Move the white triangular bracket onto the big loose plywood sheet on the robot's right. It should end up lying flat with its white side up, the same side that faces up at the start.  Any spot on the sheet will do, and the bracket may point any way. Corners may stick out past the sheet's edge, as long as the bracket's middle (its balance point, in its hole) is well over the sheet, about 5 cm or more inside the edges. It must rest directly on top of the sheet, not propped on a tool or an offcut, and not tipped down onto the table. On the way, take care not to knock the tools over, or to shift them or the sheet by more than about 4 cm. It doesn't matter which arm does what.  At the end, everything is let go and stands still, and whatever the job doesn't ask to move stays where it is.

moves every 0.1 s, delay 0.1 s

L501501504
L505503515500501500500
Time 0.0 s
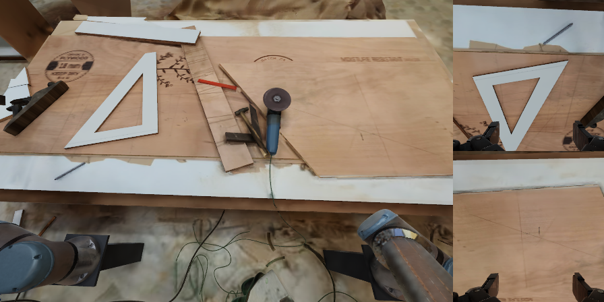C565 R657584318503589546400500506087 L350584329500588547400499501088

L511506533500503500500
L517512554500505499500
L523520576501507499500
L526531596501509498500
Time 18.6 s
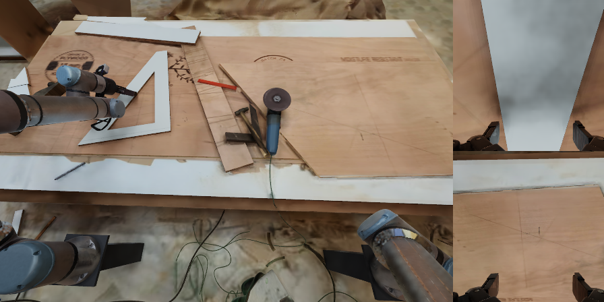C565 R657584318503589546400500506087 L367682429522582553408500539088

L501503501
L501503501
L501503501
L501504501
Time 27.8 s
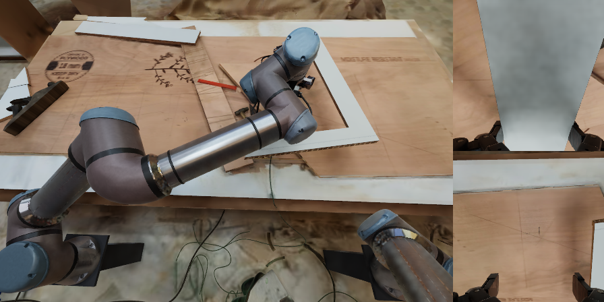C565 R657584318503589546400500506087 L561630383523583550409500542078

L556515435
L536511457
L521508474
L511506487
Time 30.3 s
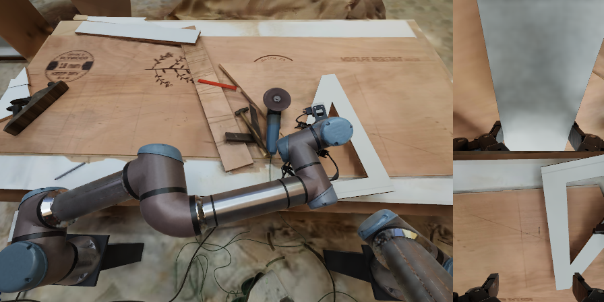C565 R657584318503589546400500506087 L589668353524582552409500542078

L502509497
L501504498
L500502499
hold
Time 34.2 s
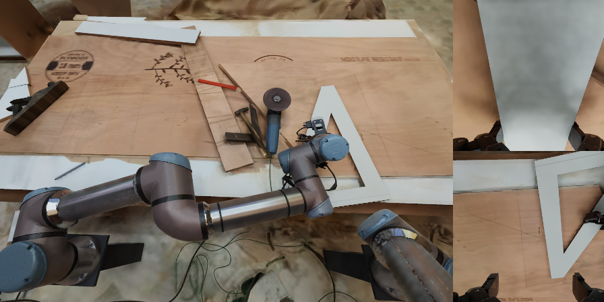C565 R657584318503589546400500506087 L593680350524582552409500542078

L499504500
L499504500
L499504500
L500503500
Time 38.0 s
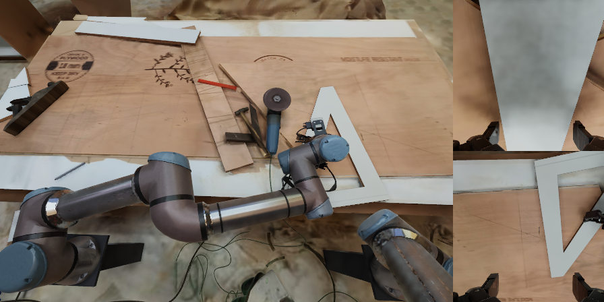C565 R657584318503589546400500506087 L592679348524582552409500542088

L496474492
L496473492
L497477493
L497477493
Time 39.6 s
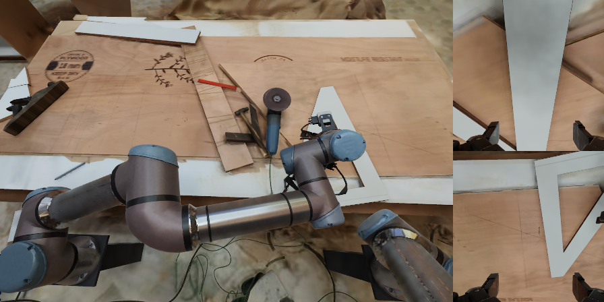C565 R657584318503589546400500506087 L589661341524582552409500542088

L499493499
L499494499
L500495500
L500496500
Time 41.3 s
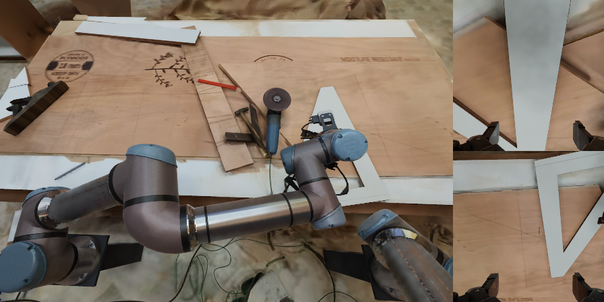C565 R657584318503589546400500506087 L589659341524582552409500542088

hold
hold
hold
hold
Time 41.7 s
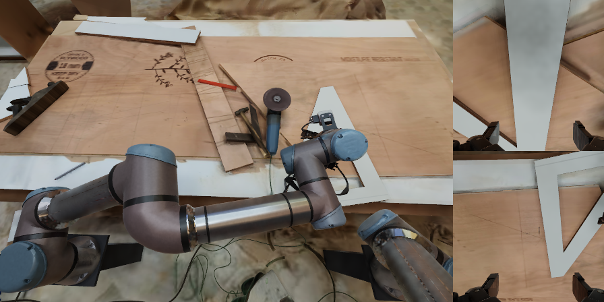C565 R657584318503589546400500506087 L589659341524582552409500542088

hold
hold
hold
hold
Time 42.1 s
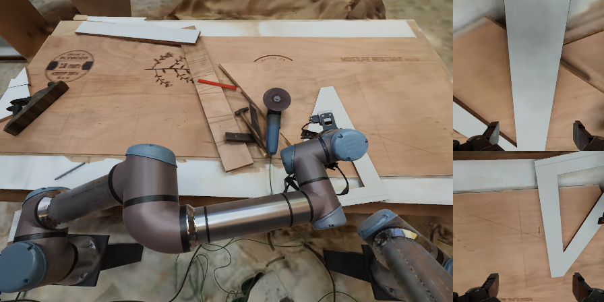C565 R657584318503589546400500506087 L589658341524582552409500542088

done
